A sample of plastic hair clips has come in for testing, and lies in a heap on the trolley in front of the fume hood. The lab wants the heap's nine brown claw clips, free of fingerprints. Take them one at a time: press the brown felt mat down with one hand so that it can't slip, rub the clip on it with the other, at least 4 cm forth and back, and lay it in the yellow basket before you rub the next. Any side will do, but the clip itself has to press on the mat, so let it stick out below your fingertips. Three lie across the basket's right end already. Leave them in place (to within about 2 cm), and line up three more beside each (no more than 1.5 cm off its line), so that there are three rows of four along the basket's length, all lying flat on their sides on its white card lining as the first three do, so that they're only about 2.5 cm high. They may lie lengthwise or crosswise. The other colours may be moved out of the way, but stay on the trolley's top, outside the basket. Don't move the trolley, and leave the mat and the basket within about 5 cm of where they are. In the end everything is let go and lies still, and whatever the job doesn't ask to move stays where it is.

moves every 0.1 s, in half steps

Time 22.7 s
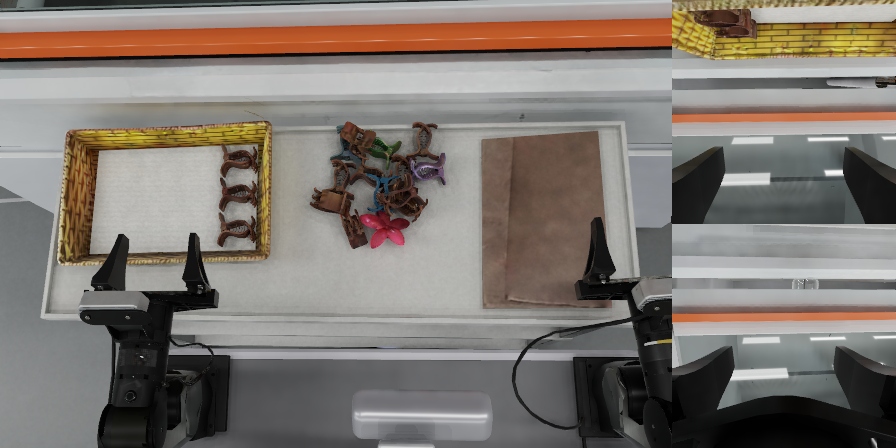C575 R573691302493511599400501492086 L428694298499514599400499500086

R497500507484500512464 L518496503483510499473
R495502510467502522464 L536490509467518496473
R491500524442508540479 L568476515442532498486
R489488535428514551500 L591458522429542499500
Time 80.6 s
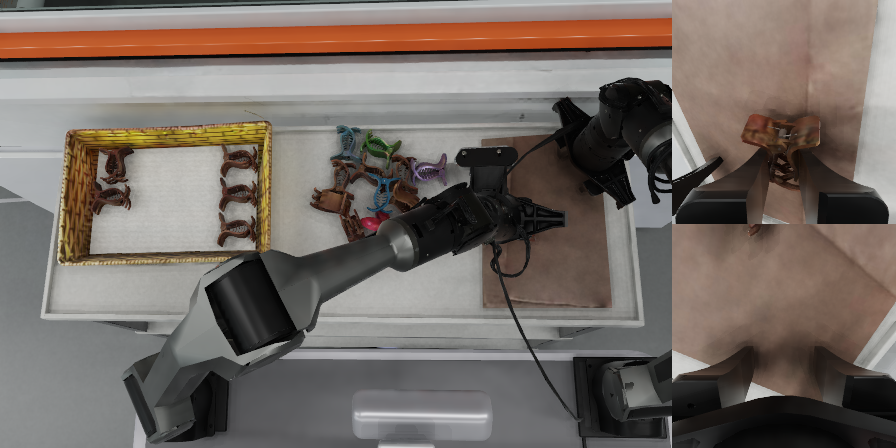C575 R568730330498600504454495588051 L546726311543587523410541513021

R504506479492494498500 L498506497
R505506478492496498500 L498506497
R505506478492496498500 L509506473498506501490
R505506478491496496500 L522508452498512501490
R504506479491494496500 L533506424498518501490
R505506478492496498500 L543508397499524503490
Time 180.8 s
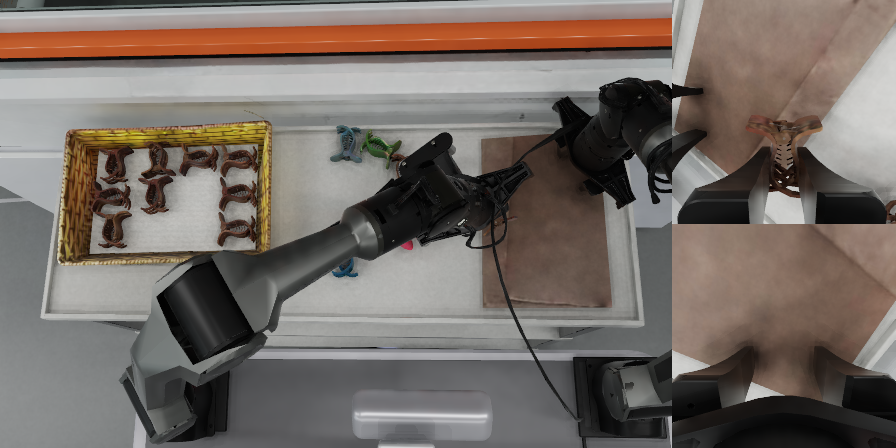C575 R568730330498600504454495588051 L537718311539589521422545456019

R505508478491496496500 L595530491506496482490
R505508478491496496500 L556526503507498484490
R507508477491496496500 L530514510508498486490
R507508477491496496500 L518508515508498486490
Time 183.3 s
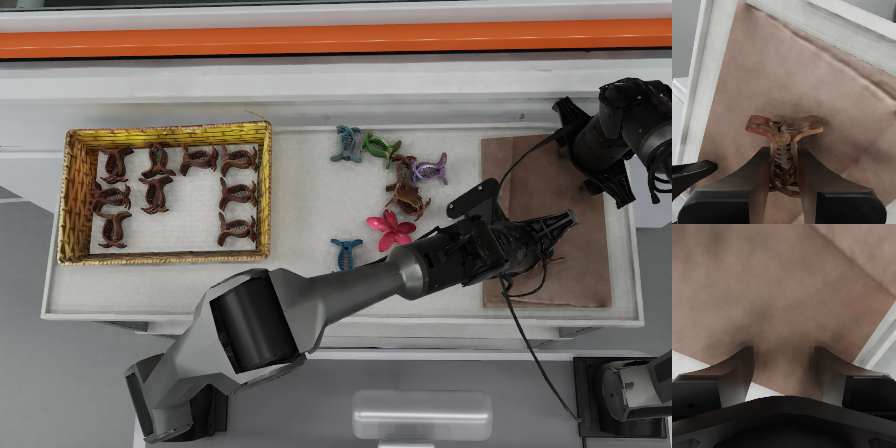C575 R568730330498600505454495588051 L550726303548585521424552461019

R505508478492496498500 L449506601501478502490
R507508477491496496500 L467506565501488502490
R505508478491496496500 L481506535501494502490
R505508478491496496500 L485476514
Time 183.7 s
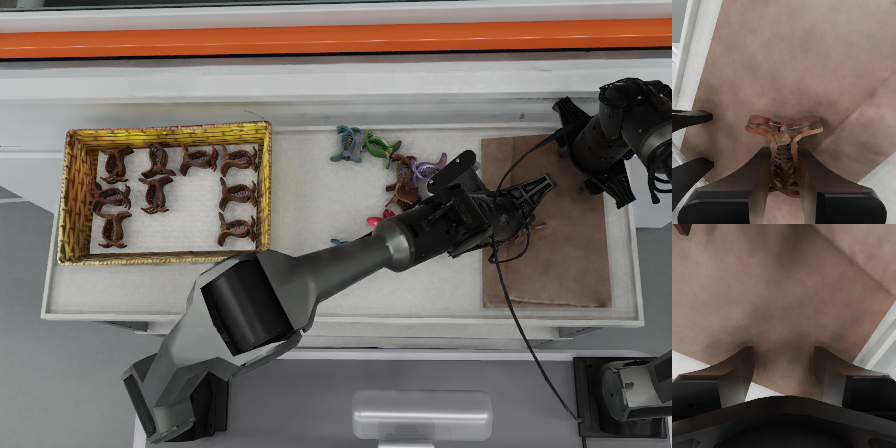C575 R568730330498600505454495588051 L546726312546585525427552455019

R507508477491496496500 L482446504
R507508477491496496500 L474410499501502502490
R505506478492496498500 L476374498
R507506477491496496500 L440376509512508504490
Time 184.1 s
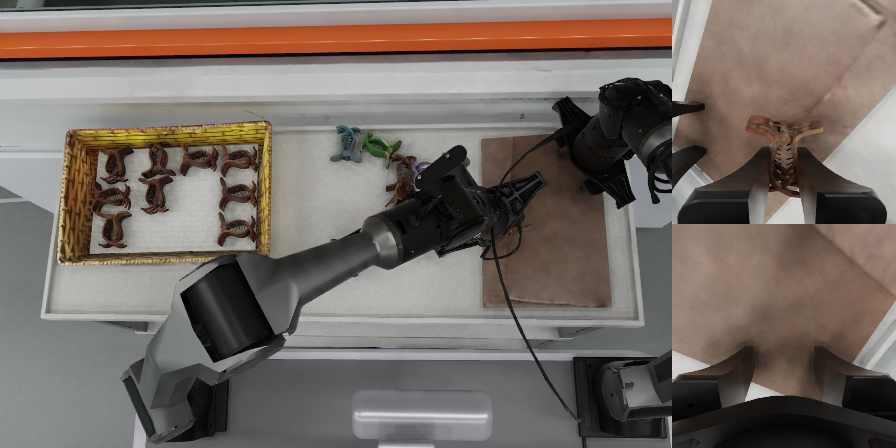C575 R568730330498600505454495588051 L539718310540589522423546455019

R507506477491496496500 L399396519517512513490
R505504478491496496500 L357432526519516524490
R507504477491496496500 L333460529519518531490
R507504477491496496500 L327472530515520533490
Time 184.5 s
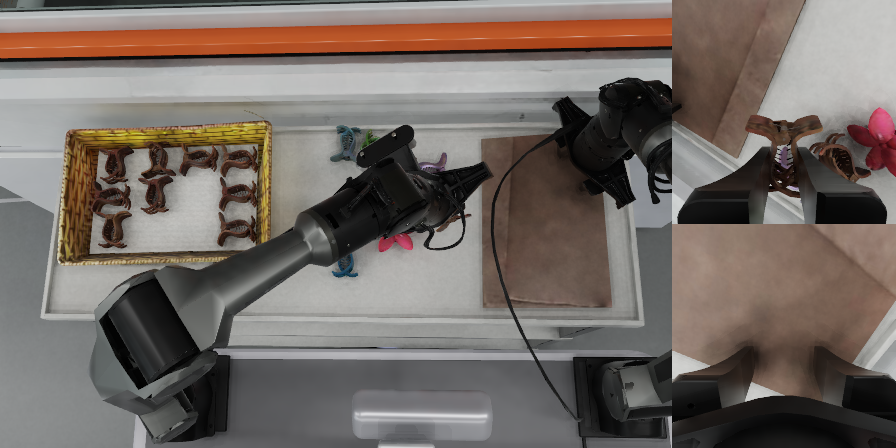C575 R568730330498600505454495588051 L515710313528593525414536464019

R507502477491496496500 L326478529514520534490
R507502477491496496500 L326482529508520533490
R507502477491496496500 L323486528505520532490
R507500477491496496500 L322488526499522529490
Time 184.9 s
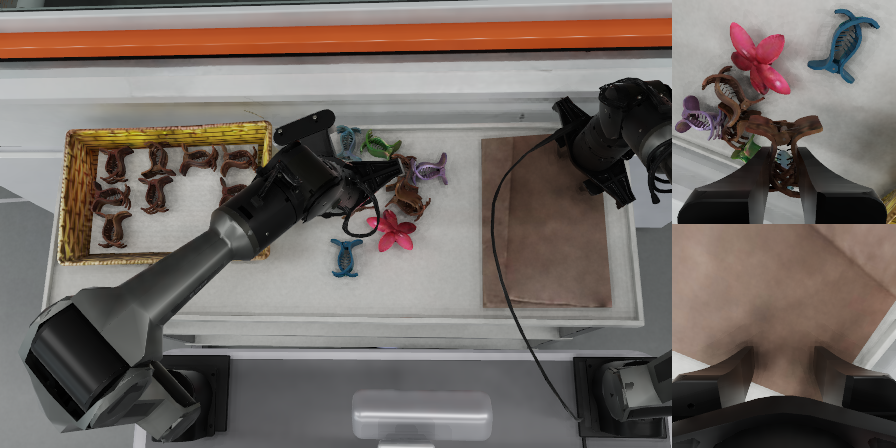C575 R568730330498600505454495588051 L485708316514596525405520474019

R507500477491496496500 L321492525494522529490
R507500477491496496500 L321494522489524525490
R507498477491496496500 L322496519486524523490
R507498477491496496500 L326498517483526518490
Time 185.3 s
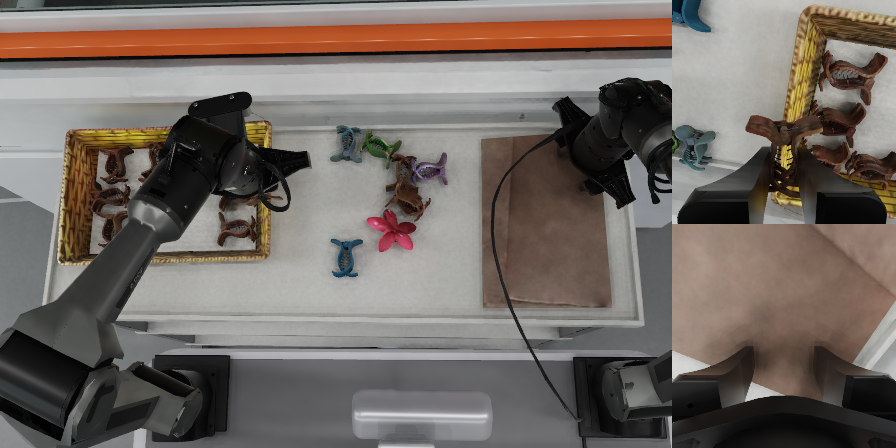C575 R568730330498600505454495588051 L453707320503598519401505486019

R507498477491496496500 L326498514479526512490
R507498477491496496500 L362524511476522507490
R507498477491496496500 L397550511476516503490
R507498477491496496500 L449570508478510499490
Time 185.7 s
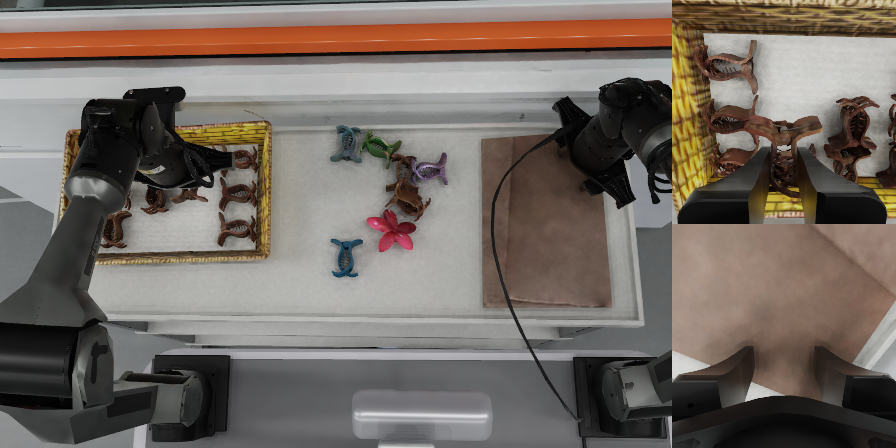C575 R568730330498600505454495588051 L430712322499600506400499496019

R507498477491496496500 L481572507482504497490
R507498477491496496500 L500548507489502497490
R507498477491496496500 L503526505493500497490
R507498477491496496500 L505510504
